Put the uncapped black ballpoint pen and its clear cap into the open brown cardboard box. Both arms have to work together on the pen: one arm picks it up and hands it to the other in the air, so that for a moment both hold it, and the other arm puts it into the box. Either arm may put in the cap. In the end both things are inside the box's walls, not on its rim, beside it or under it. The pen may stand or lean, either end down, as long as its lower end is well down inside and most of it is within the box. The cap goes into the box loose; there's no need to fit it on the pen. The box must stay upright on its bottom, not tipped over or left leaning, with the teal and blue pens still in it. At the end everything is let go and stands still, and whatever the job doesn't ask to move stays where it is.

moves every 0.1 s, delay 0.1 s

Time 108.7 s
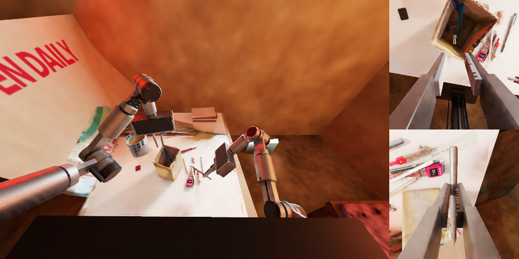C543 R511653331433571479500472404007e565617281 L459626352500600500598500519021e422588311 E500543

R488438498513483528494e505492512
R494447498512486523494e504493510
R498461498509491516494e504495507
R500476498505495510494e502497504
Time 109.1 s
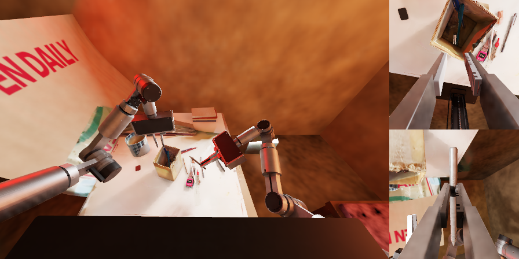C543 R507631330417549473527494404007e567615285 L459626352500600500598500519021e422588311 E500543

R500491500502498504494e501499501
hold
hold
hold
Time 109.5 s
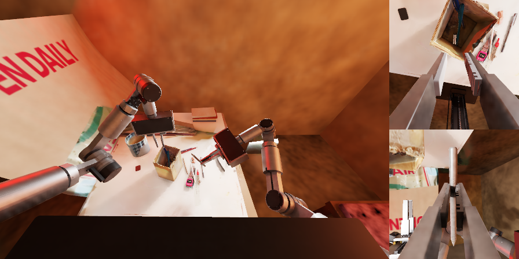C543 R507629330416547473529496404007e567614286 L459626352500600500598500519021e422588311 E500543

hold
L502499499500502499500e500500500
L509496497501508497500e501501499
L517492495503516495500e503502499
L524488492505523494500e504502498
L529485488506528492500e505503498
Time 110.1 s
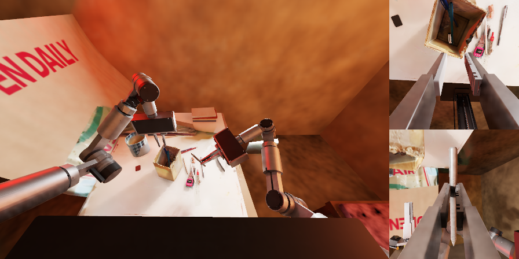C543 R507628330416546473529496404007e568614286 L465623350506600503600494497021e422589311 E500543

L533482485507532491500e506504497
L534480481509535491500e506504497
L534479478511536491500e506505496
L533478475512536491500e507505496
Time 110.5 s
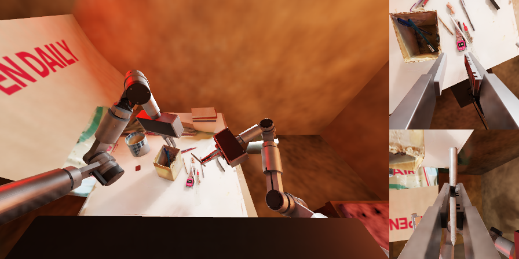C543 R507628330416546473529496404007e568614286 L480615342523597509583485446021e425591310 E500543

L529477474512535491500e507505496
L525478474512533492500e506504497
L521481476512529493500e505503497
L516485480511523495500e504503497
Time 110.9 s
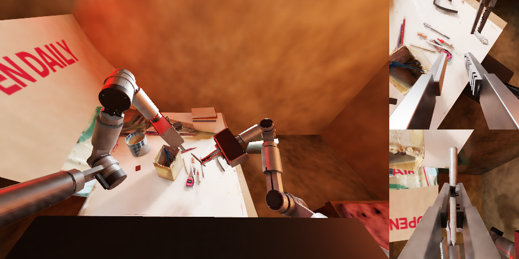C543 R507628330416546473529496404007e568614286 L490606332538592510550489414021e427593308 E500543

L512488483508517496500e503502498
L507492490504510497500e502501499
L502497497502504499500e501500499
hold
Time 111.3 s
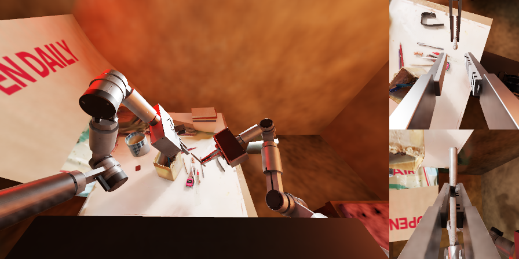C543 R507628330416546473529496404007e568614286 L494602327545589510529496405021e428594308 E500543

hold
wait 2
L509514502e500508496
L524541506e499523487
L525547506e499526485
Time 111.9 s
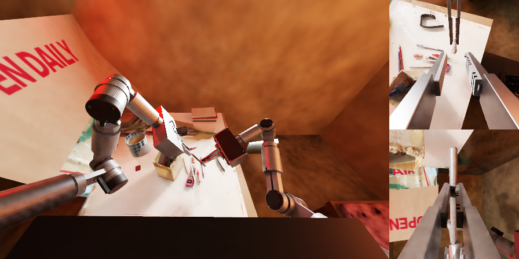C543 R507628330416546473529496404007e568614286 L497607327546588510528496404021e428596306 E500543

L511525502e499513492
L502505501
hold
hold
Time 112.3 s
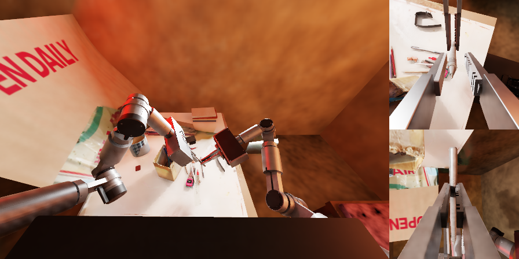C543 R507628330416546473529496404007e568614286 L502616328545589509528496404021e428602303 E500543

hold
L500500500500500500480
L500500500500500500480
L500500500500500500489
L500499500500500500494
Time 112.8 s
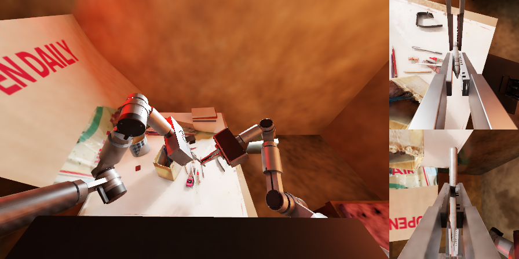C543 R507628330416546473529497404007e568614286 L502616328545589510529496404007e428602303 E500543

L500499499500500500494
L500500499500500500494
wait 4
R500500500500500500514
R500500500500500500510
R501500499500500500505
R501499499
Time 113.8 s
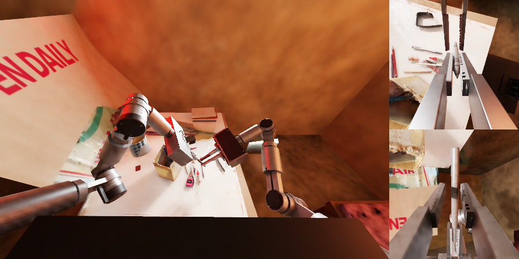C543 R507628330416546473529497404017e568614286 L502616328545589510529496404007e428602303 E500543

hold
hold
R503495501500500500528
R507490502500500500528
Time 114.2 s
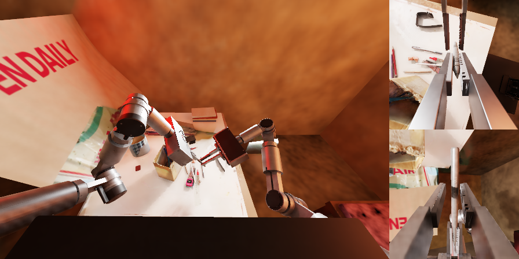C543 R508628330416547473529496404027e568614286 L502616328545589510529496404007e428602303 E500543

R505493502500500500518
R505493502500500500505
R507489502
R505492502
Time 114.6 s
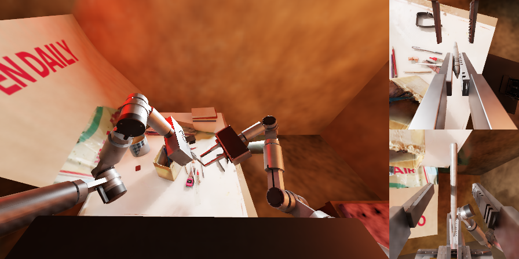C543 R510625330416547473529496404045e568613287 L502616328545589510529496404007e428602303 E500543

R502497501
hold
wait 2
L488504511499496504494e497497503
L457514535497487512494e489490509
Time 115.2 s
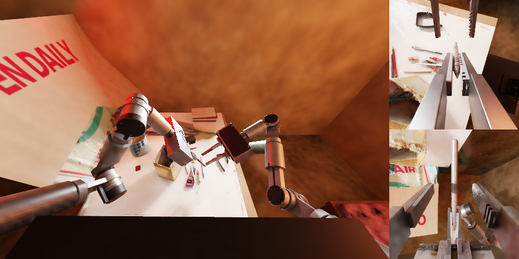C543 R511624331416547473529497404045e569612288 L501617329543589510530496405007e426600304 E500543

L422519555495478521494e479482515
L401515556493473524494e475477517
L405505543493475521494e477478515
L436500524495483513494e484484509
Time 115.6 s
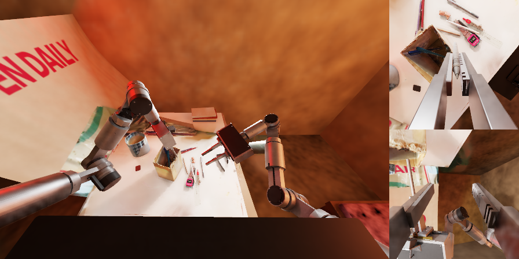C543 R511624331416547473529497404045e569612288 L464624351509599511562503421007e420594309 E500543

L474498508498493505494e493493504
L495498502
hold
hold
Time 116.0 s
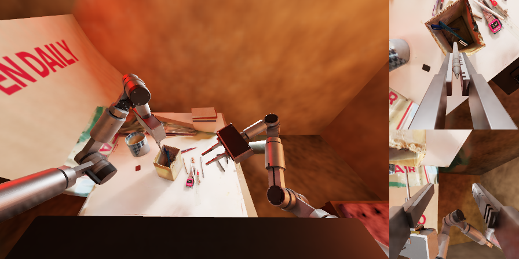C543 R511624331416547473529497404045e569612288 L457623354504599509566505425007e416592311 E500543

hold
L501513501e498507497
L503545505499499499494e493524488
L502580507e489541478
L499598502e487548470
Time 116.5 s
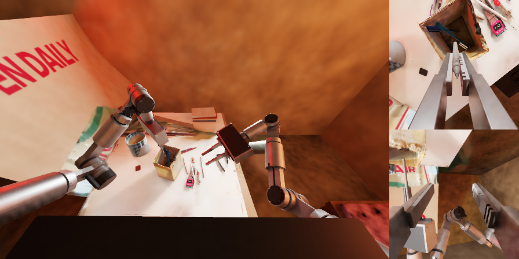C543 R511624331416547473529497404045e569612288 L458641356505599509567503426007e414600306 E500543

L496592495500501501494e487544469
L496563492e491529477
L498525495e496512490
L499504499
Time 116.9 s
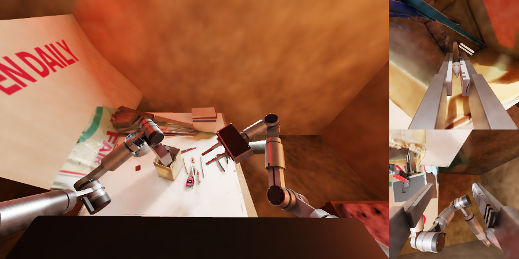C543 R511624331416547473529497404045e569612288 L457668353504600508566504425007e411612298 E500543

hold
hold
hold
L500500500501500500514
L500500500500500500514
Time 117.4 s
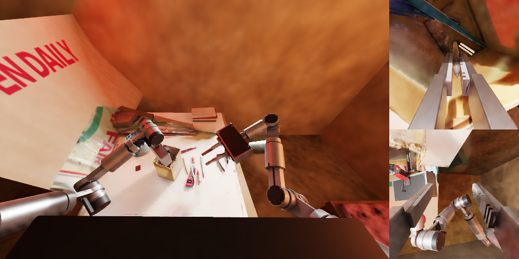C543 R511624331416547473529497404045e569612288 L457667354504599509566504425012e411613297 E500543

L500500500500500500509
hold
hold
hold
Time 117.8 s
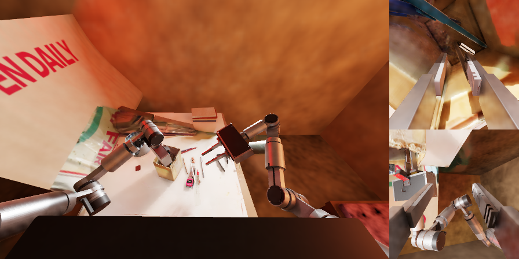C543 R511624331416547473529497404045e569612288 L457668354504599509566504425020e411613297 E500543

hold
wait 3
L500489502e502495504
L502463504e506485512
L502437504500499499500e511474520
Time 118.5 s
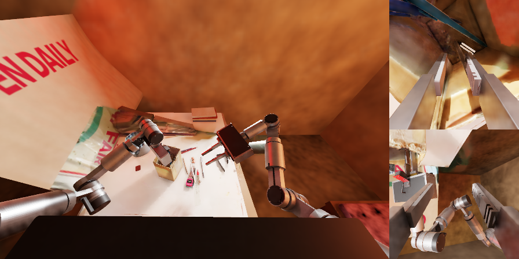C543 R511624331416547473529497404045e569612288 L457661354504600509566505425020e412609300 E500543

L501424501e513468522
L499432498500501500500e513469520
L499453498e509477513
L500480499e504490505
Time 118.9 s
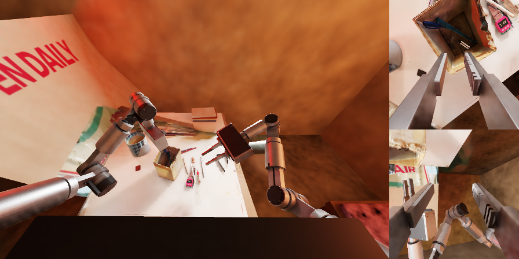C543 R511624331416547473529497404045e569612288 L457634355504599510566504425020e416600306 E500543

L500496500
hold
hold
hold
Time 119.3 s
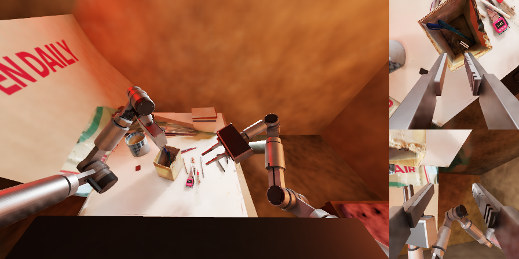C543 R511624331416547473529497404045e569612288 L457633355504599510566504425020e417598307 E500543

hold
hold
hold
hold
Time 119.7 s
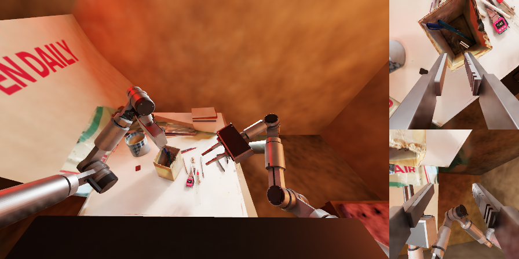C543 R511624331416547473529497404045e569612288 L457633355504599510566504425020e417598307 E500543

hold
hold
hold
hold
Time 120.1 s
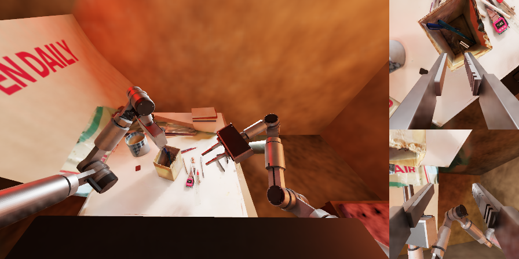C543 R511624331416547473529497404045e569612288 L457633355504599510566504425020e417598307 E500543

hold
hold
hold
hold
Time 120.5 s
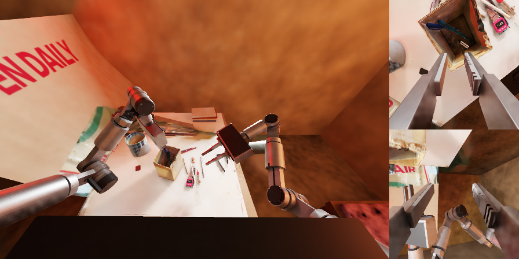C543 R511624331416547473529497404045e569612288 L457633355504599510566504425020e417598307 E500543

done
